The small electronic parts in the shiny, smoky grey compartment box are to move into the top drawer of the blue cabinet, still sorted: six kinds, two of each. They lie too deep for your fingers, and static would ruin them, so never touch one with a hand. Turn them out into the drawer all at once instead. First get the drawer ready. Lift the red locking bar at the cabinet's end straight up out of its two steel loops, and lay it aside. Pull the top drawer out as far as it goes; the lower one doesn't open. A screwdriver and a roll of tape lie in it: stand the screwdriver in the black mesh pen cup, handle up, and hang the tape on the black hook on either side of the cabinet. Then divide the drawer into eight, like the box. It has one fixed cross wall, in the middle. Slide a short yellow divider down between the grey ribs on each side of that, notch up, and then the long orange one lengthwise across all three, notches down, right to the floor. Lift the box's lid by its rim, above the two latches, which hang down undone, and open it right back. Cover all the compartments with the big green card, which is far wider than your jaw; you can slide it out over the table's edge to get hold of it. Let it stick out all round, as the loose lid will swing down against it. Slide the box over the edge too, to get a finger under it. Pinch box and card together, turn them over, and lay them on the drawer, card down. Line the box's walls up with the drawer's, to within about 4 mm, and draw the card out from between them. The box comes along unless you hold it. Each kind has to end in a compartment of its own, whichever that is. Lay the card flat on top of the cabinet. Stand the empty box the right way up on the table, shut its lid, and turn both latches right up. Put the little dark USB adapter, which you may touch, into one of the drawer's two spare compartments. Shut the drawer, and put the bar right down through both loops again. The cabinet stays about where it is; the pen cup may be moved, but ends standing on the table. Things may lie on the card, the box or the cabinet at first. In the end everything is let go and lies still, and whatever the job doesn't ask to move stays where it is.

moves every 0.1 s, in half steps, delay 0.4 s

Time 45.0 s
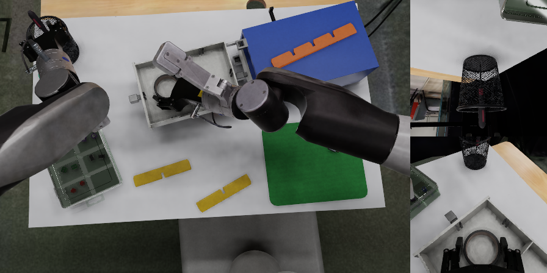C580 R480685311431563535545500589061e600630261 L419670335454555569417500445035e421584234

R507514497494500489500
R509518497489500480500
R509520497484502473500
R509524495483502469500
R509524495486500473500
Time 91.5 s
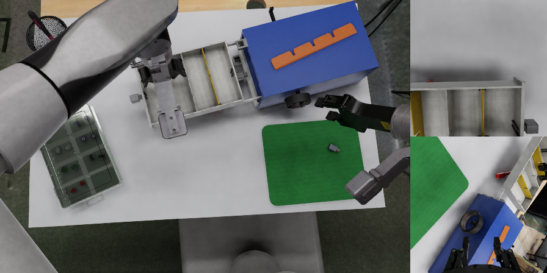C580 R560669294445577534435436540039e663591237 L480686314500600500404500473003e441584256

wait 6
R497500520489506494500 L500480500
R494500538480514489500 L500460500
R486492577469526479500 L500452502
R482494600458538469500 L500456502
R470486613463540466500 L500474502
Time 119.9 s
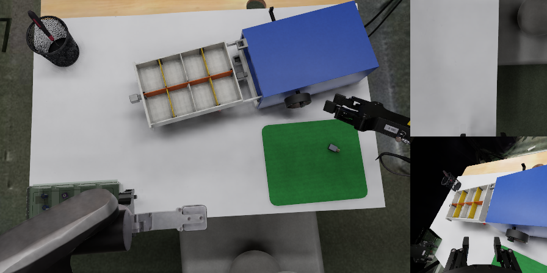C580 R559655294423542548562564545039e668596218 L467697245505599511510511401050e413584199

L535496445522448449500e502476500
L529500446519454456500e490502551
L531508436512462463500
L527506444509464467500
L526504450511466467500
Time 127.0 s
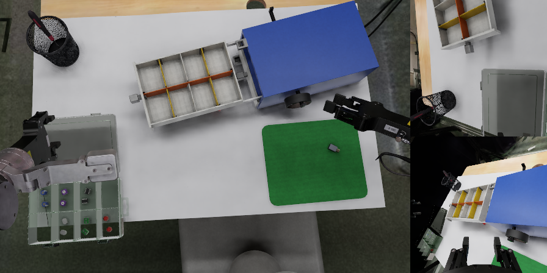C580 R559655294423542548562564545039e668596218 L430667283497586551506551414045e420598172

hold
R509516493502496486492
R516534486504492472492
R526558474506480448495
R536578465509470433500
R538580468509462431500
R536584463503458430500
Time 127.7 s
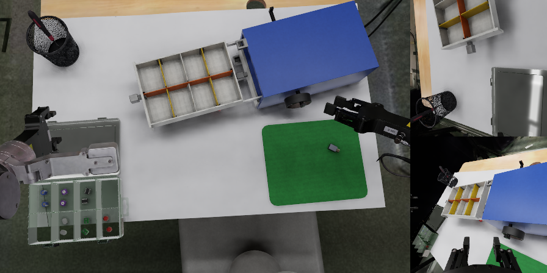C580 R561659293426549546567556548033e668597219 L430668285497586550506550414045e418597175

R527568472499462443500
R520554479497466457500
R514538488499476471500
R508526491499484482500
R503514494498492489500
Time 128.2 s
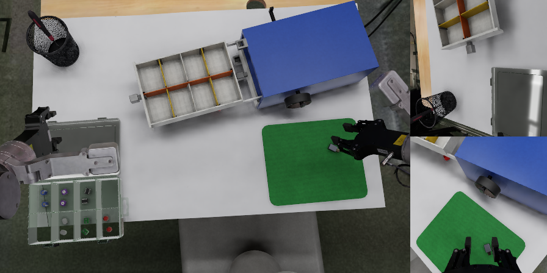C580 R572682282458586528567509574032e666603223 L430668285497586550506550414045e418597175

hold
hold
hold
hold
hold
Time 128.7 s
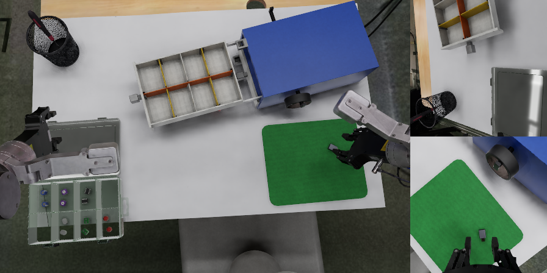C580 R574688280469593521557500582032e662609229 L430668285497586550506550414045e418597175

hold
R502520500500496500500
R502542500500494500500
R500556498500492500500
R498560498500490500500
R499546496498494500500
R498530498
R498514500
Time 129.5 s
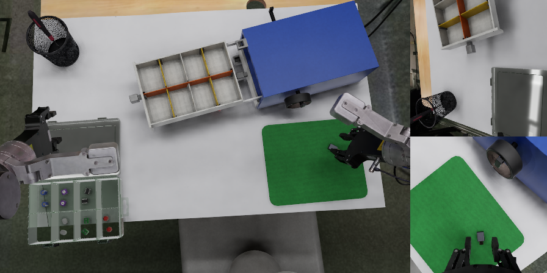C580 R575695281469593521554499584032e661610229 L430668285497586550506550414045e418597175

R498506498
R498500498
hold
R498504498
R498508498
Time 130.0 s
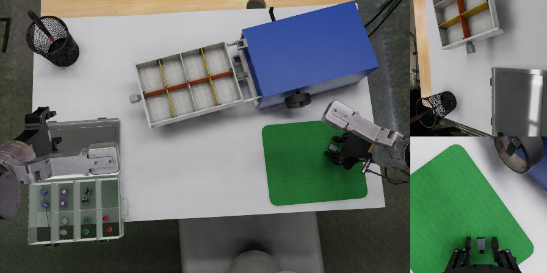C580 R575702280469593520552499586032e660613231 L430668285497586550506550414045e418597175

R499512496
R499512496
R500512498
R500500500
R500500500500500500500
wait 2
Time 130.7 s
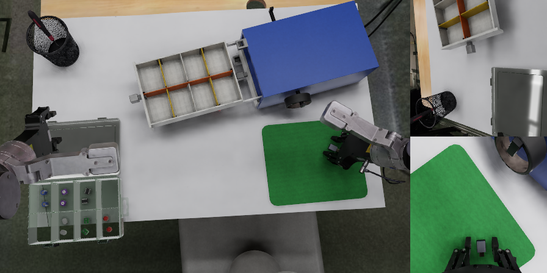C580 R574703281468593520552499586032e659613231 L430668285497586550506550414045e418597175

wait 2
R500504498
R500504498500500500467
R502502498500500500467
R500502498500500500480
R500500500500500500487
R500500500500500500487
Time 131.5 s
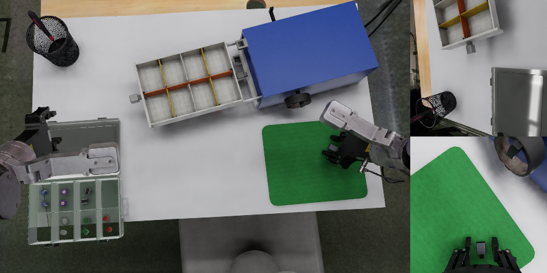C580 R574704281468592521552499586020e659613231 L430668285497586550506550414045e418597175

R500500500500500500487
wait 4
R498474500
R494450499
R440450496502482500490
R391466485500466498490
R354478477500460502490
R350486478502458502490
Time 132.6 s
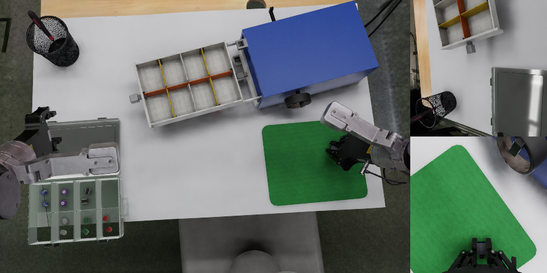C580 R574701280468593519552500586013e658614232 L430668285497586550506550414045e418597175

R354492477502460502490
R357496479501460504490
R383504483502468502490
R407506489502474502490
R447520491502484502490e452486537
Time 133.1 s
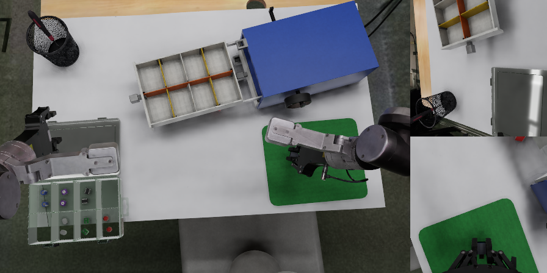C580 R546696275465593509524500597013e644621246 L430668285497586550506550414045e418597175

R480532501e476488521
R499532504
R500524502
R500512502
R498504498
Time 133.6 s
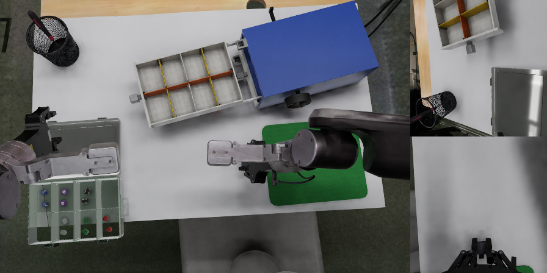C580 R523700270461592501502499600013e625623260 L430668285497586550506550414045e418597175

hold
hold
hold
R500498500500500500517
R500500502500500500517
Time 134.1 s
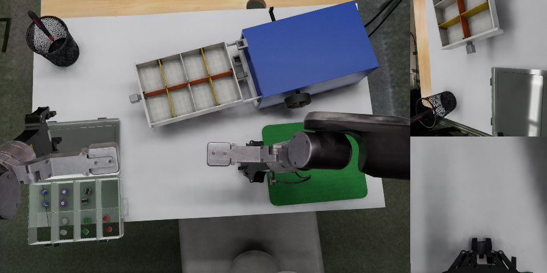C580 R523704271462592502502499600013e624623261 L430668285497586550506550414045e418597175

R500500502500500500514
hold
hold
hold
hold
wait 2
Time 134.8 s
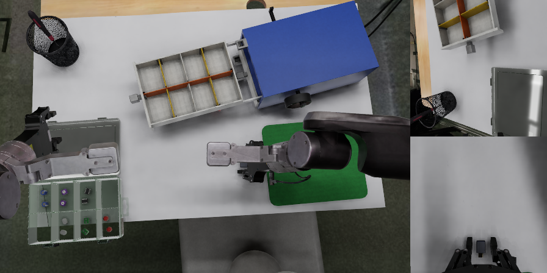C580 R523704271462592502502499600028e626622260 L430668285497586550506550414045e418597175

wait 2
R500478500
R500456500
R518454511504514515540
R538464518505526529540
R572490518504548535528e621504404
R587502524506566539509e619504377
R598514520501574531500
R594516519497580522500
R584512520492582511500
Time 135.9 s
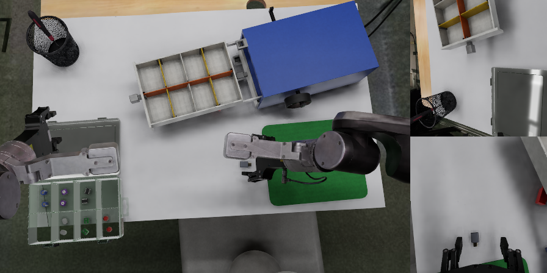C580 R528694276446583515522496598067e637622251 L430668285497586550506550414045e418597175

R578512519487580504500
R563506524486574498500
R554504527485570494500e458560471
R537498534487556492500e448560484
R529504533485544492500
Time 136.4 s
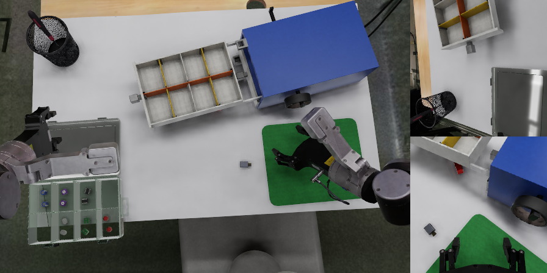C580 R551695285459574554582504557068e651627230 L430668285497586550506550414045e418597175

R517500535491528494500
R504496537496516497500
R502498523500508498500
R501496508
hold
